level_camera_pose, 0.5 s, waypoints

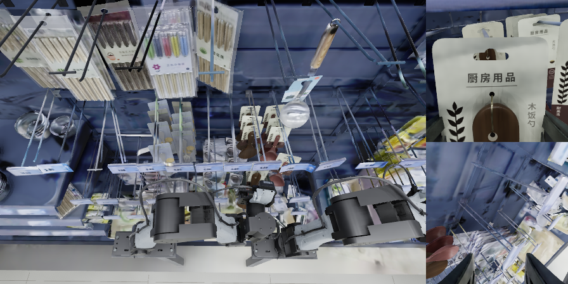R 507 765 233, -4 72 69, 45 63 -63, 40. L 132 743 293, 9 2 100, 99 11 -9, 70. Camera 1707, -1 87 49, 100 1 0
R627691308496572569545563437040 L533686323509502600599511491070

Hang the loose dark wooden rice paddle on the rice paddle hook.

L533684323511501599599510488065
